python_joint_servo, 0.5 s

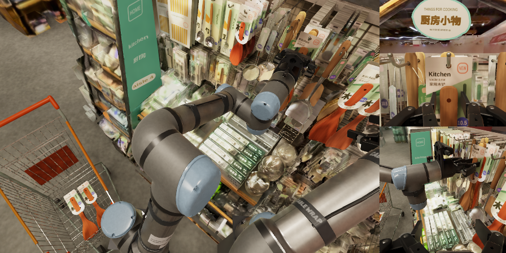R joints -147 -61 -100 -112 148 -94, 219 -415 1416, 69 49 -53, 57 -82 -1, 88. L joints -132 -115 -89 25 99 0, 541 -350 1388, 84 -54 0, -54 -84 0, 43. Camera -125 8 1884, 55 3 -84, 7 -100 1
right.servo_j([-2.563, -1.072, -1.737, -1.962, 2.579, -1.636])
right.gripper.move(0.088)
left.servo_j([-2.295, -2.008, -1.559, 0.428, 1.729, -0.003])
left.gripper.move(0.043)

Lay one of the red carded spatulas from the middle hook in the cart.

left.servo_j([-2.296, -2.010, -1.555, 0.424, 1.730, 0.005])
left.gripper.move(0.004)
